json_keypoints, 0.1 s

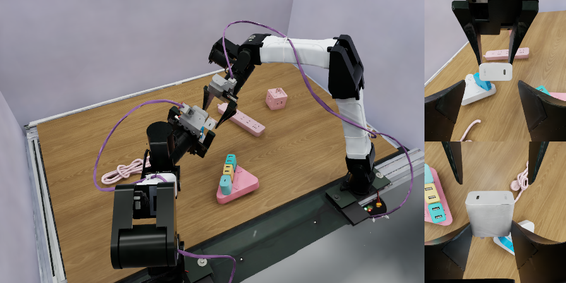R 317 35 184, -26 77 -58, 80 51 31, 52. L 281 88 212, 53 -85 3, -80 -51 -31, 78. Camera -342 371 837, 62 -33 -71, -46 -89 1
{"right": {"points": [348.5, -57.1, 253.8, 287.6, 16.8, 172.9, 345.8, 53.6, 195.0]}, "left": {"points": [218.0, 189.8, 208.6, 241.6, 62.8, 196.4, 320.7, 112.7, 227.1]}}

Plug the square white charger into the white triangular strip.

{"right": {"points": [348.7, -56.5, 255.0, 293.0, 20.2, 175.6, 341.1, 50.4, 193.5]}, "left": {"points": [219.4, 186.2, 208.5, 243.2, 59.1, 197.7, 322.2, 109.6, 228.2]}}
